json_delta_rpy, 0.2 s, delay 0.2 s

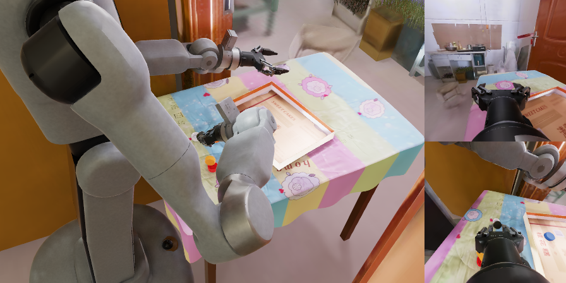R 293 69 33, -17 70 -70, 96 27 4, 31. L 662 215 102, 95 -16 -27, -17 -99 0, 102. Camera -13 -680 896, 28 61 -74, 91 -41 0

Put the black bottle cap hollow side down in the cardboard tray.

{"right": {"position": {"x": 0.2, "y": -0.6, "z": 8.2}, "grip": 0.17}}
